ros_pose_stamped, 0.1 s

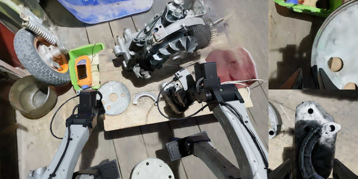R 239 -242 121, 30 11 -95, 29 -96 -2, 52. L 312 158 37, 41 2 -91, 7 -100 1, 21. Camera 144 1 750, 26 -7 -96, -28 -96 0
right_pose: {position: {x: 0.2388, y: -0.2422, z: 0.1206}, orientation: {x: -0.977, y: -0.142, z: -0.157, w: 0.032}}
right_gripper: {position: 0.0521}
left_pose: {position: {x: 0.3117, y: 0.1575, z: 0.0366}, orientation: {x: -0.977, y: -0.035, z: -0.212, w: 0.004}}
left_gripper: {position: 0.0212}

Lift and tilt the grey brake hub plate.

right_pose: {position: {x: 0.2471, y: -0.2185, z: 0.1575}, orientation: {x: -0.971, y: -0.124, z: -0.201, w: 0.044}}
right_gripper: {position: 0.0522}
left_pose: {position: {x: 0.3145, y: 0.1588, z: 0.0298}, orientation: {x: -0.977, y: -0.034, z: -0.209, w: 0.005}}
left_gripper: {position: 0.0204}
